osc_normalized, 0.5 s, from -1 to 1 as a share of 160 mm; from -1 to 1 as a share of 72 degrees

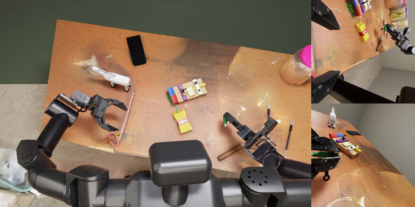R 362 -311 109, 77 45 -46, -9 -63 -77, 14. L 331 192 129, -30 -81 -50, -94 35 0, 99. Camera 13 58 1315, 32 -1 -95, -1 -100 1

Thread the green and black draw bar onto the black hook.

[0.111, 0.112, 0.014, 0.056, -0.004, 0.040, 1.00, 0.000, 0.000, 0.000, 0.000, 0.000, 0.000, -0.94]
